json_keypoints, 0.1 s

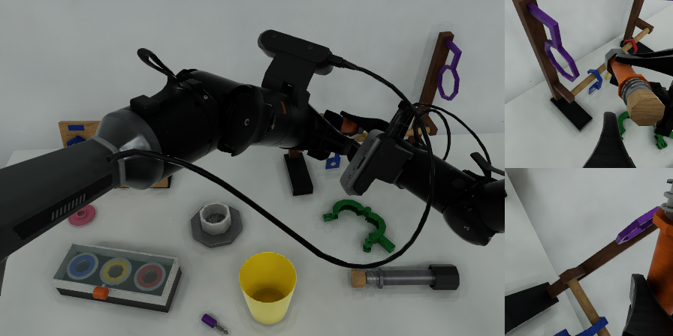R 500 -95 164, 82 58 -3, 37 -49 79, 22. L 429 -37 225, 62 -48 -62, -61 -79 0, 50. Camera 10 33 579, 70 2 -71, -1 -100 -4
{"right": {"points": [402.5, -163.8, 166.7, 492.8, -84.5, 147.1, 508.2, -104.8, 180.2]}, "left": {"points": [355.2, 20.2, 300.0, 407.9, -65.2, 225.4, 450.8, -9.7, 225.1]}}

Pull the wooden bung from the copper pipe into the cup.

{"right": {"points": [401.6, -162.7, 167.8, 496.1, -88.9, 157.2, 503.4, -98.7, 173.1]}, "left": {"points": [367.1, 10.5, 292.0, 421.3, -75.7, 219.8, 463.1, -20.9, 218.6]}}
